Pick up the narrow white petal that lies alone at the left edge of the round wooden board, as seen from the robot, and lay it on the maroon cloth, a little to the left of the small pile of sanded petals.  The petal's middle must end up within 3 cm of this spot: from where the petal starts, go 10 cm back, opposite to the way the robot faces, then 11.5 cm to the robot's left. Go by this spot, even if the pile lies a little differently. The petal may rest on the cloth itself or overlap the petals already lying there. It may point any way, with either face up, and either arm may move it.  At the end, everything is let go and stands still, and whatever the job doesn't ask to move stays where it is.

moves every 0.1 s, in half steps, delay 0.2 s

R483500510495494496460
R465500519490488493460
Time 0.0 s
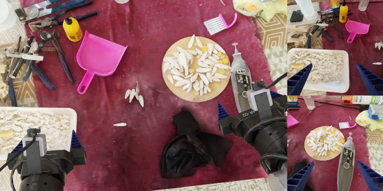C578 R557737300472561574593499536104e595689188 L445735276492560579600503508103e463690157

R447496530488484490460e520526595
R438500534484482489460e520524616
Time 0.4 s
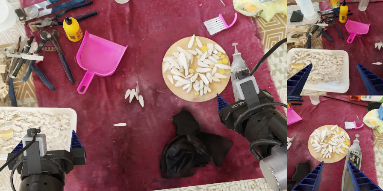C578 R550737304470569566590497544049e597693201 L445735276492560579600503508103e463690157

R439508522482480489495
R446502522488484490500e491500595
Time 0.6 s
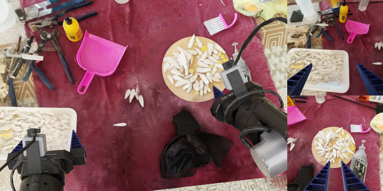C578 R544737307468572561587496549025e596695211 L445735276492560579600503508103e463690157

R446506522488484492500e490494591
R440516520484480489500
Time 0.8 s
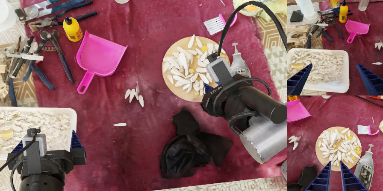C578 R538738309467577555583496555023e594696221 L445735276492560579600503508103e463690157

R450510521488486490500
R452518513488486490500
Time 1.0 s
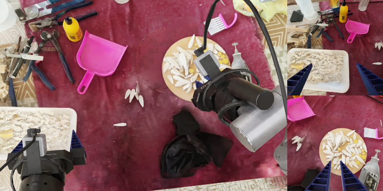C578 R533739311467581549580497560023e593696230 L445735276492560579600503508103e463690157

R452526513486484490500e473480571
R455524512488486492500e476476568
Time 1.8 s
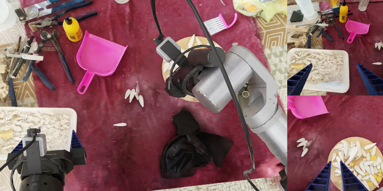C578 R519746315469590531569499573023e583691250 L445735276492560579600503508103e463690157

R497508503
R498508499498498499500
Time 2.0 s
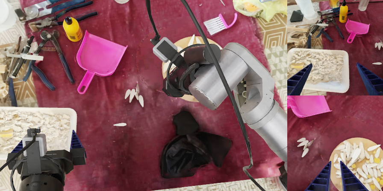C578 R518748315469591529567499574023e582690252 L445735276492560579600503508103e463690157

R498512499496498499500
R498514501497496497500
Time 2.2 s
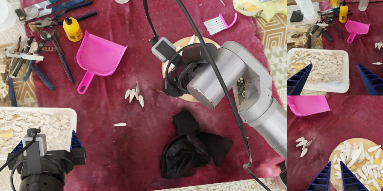C578 R518749316469591528566499575023e582689253 L445735276492560579600503508103e463690157

R496512501
R498508499e506490514
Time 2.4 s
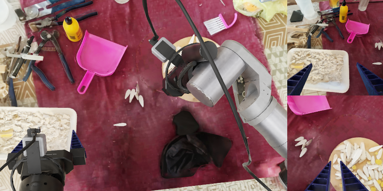C578 R518750316470592527566500576023e582689254 L445735276492560579600503508103e463690157

R498504499e507490512
hold
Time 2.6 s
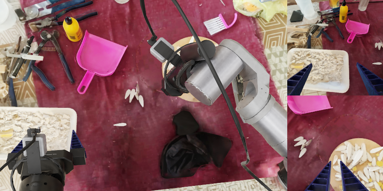C578 R517751315470592526565500576023e582688255 L445735276492560579600503508103e463690157

hold
hold
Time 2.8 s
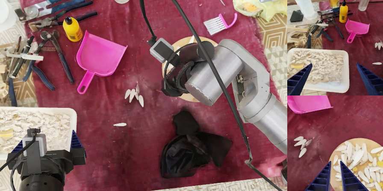C578 R517751316470592526565500576023e583687256 L445735276492560579600503508103e463690157

R498516499
R499532498
R502534494
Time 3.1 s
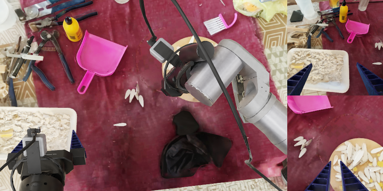C578 R517752316470592526565500576023e582688255 L445735276492560579600503508103e463690157

R503528497
R501518498
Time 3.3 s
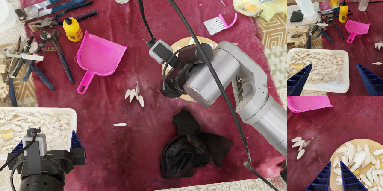C578 R517755316470592526565500576023e582688255 L445735276492560579600503508103e463690157

R501512498e502494509
R501508498e505492510
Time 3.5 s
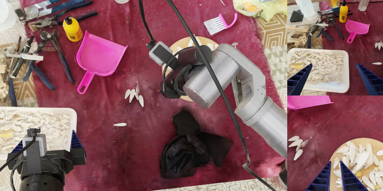C578 R517757316470592526565500576023e582688255 L445735276492560579600503508103e463690157

R504506501
R502504501498500499495
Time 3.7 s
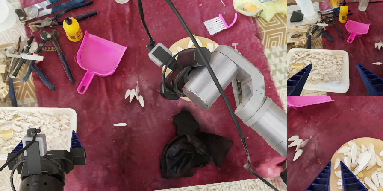C578 R517758315470592526565500576023e582688255 L445735276492560579600503508103e463690157

R502504499498500499495
R504502499499500498495
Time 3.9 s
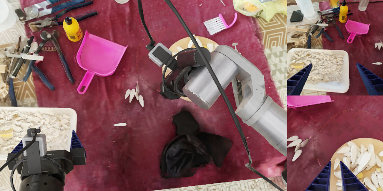C578 R517758315469592526565500576022e582688255 L445735276492560579600503508103e463690157

R505502497499500498495
R503504497498500499495
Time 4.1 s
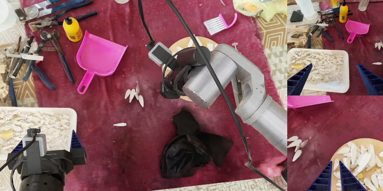C578 R517758316470592526565500576018e582687256 L445735276492560579600503508103e463690157

R502504499500500500495
R502502499500500500495
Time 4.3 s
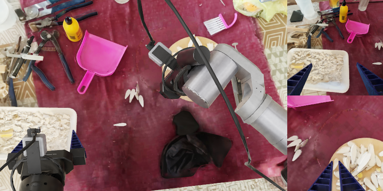C578 R517758316470592526565500576014e582687256 L445735276492560579600503508103e463690157

R502502499501500498495
R504502499499500498495
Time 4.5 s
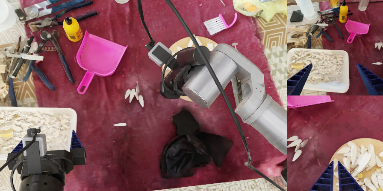C578 R517758316470592526564500576011e582687256 L445735276492560579600503508103e463690157

R503504497498500499495
R503504497500500500495
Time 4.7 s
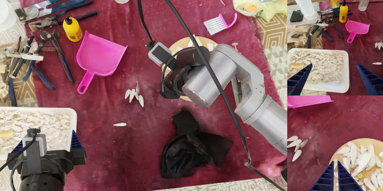C578 R517758316470592526565500576010e582687256 L445735276492560579600503508103e463690157

R503494497500500500509
R503484497
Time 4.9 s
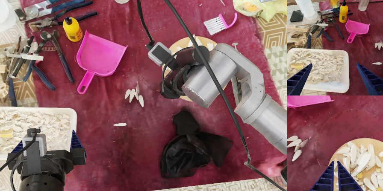C578 R517758316470592526564500577010e582687256 L445735276492560579600503508103e463690157

R499466498
R495452496
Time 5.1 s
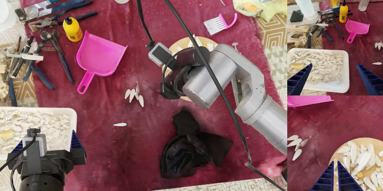C578 R517758315470592526564500577011e583687256 L445735276492560579600503508103e463690157

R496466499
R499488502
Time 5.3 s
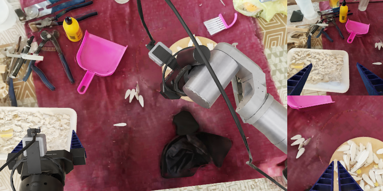C578 R517754314470592525564500577010e583687256 L445735276492560579600503508103e463690157

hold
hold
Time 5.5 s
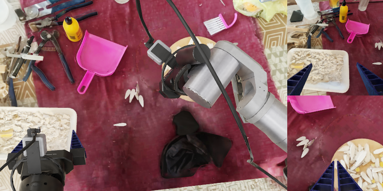C578 R516752314470592526564500577009e583687257 L445735276492560579600503508103e463690157

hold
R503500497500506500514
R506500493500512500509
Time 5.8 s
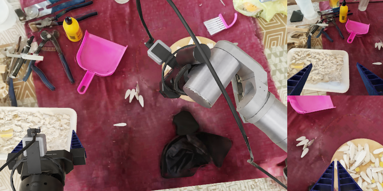C578 R516752314470592526564500577009e583687257 L445735276492560579600503508103e463690157

R505504491500518500500
R505506491500520500500
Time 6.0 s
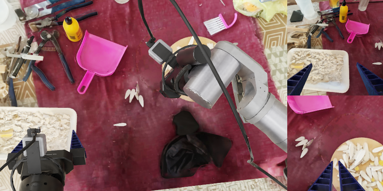C578 R517752314471592527567500575017e583687256 L445735276492560579600503508103e463690157

R502506492498516499500
R502506494500512500500
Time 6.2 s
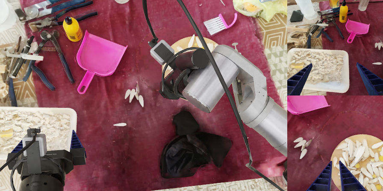C578 R518752314473592529572499569018e583688255 L445735276492560579600503508103e463690157

R501508498500512500500
R499506498499508502500
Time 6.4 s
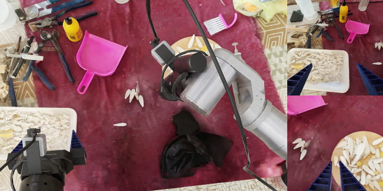C578 R518752313475592530576499565018e582689254 L445735276492560579600503508103e463690157

Re505496506
Re507494506
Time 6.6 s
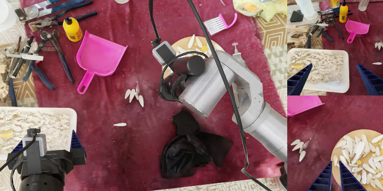C578 R518753313476592531578500562018e582689253 L445735276492560579600503508103e463690157

hold
hold
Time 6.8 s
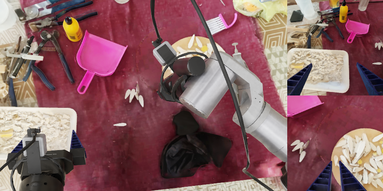C578 R518754313476592531579500561018e582689253 L445735276492560579600503508103e463690157

hold
hold
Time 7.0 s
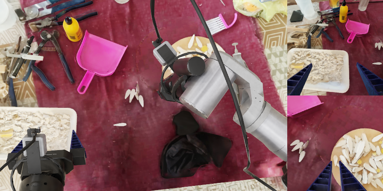C578 R518753313476592531579500562018e583689254 L445735276492560579600503508103e463690157

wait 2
R500510500
R502520499
R505526497
R505526497
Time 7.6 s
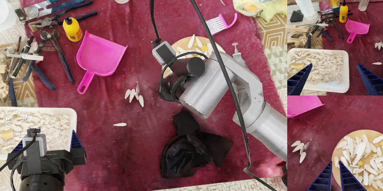C578 R517754313475592531579500562018e583689253 L445735276492560579600503508103e463690157

R502520499
R503516497
